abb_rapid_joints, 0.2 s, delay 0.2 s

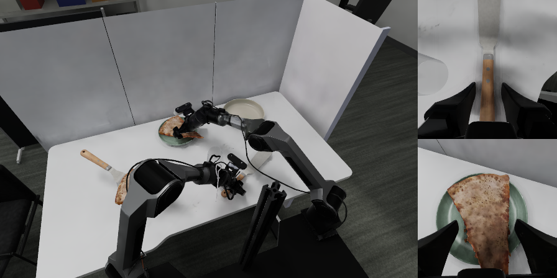R joints 32 150 -128 -1 38 7, 551 15 37, 52 31 -80, 42 -90 -8, 99. L joints -61 116 -63 1 10 1, 219 -91 26, 23 -46 -86, -89 -46 1, 43. Camera -201 155 822, 63 -22 -75, -33 -94 0
T_ROB_R: MoveAbsJ [32.3,149.6,-128.5,-1.4,37.8,7.4], vmax, fine, tool0;
T_ROB_R: g_MoveTo 99.1;
T_ROB_L: MoveAbsJ [-60.9,115.7,-62.9,1.4,10.0,1.4], vmax, fine, tool0;
T_ROB_L: g_MoveTo 42.6;

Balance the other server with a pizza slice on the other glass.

T_ROB_R: MoveAbsJ [32.5,151.3,-128.1,-2.1,36.3,8.0], vmax, fine, tool0;
T_ROB_R: g_MoveTo 100.0;
T_ROB_L: MoveAbsJ [-60.8,115.8,-62.0,2.7,9.8,0.4], vmax, fine, tool0;
T_ROB_L: g_MoveTo 42.2;
